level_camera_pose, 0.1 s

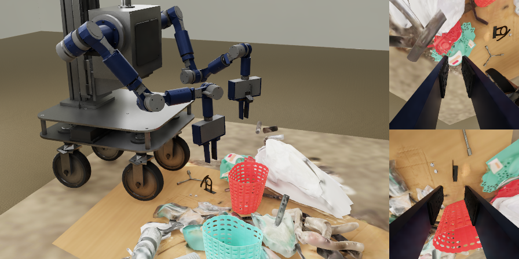R 70 771 1759, 7 100 0, 70 -5 71, 34. L 225 649 1967, 0 100 0, -85 0 -53, 20. Camera 939, 0 34 94, 100 0 0
R517693690507600500570495571034 L556662742500600500415500447020

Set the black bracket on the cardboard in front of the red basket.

R514699696507600500570495571034 L556662741500600500415500447020
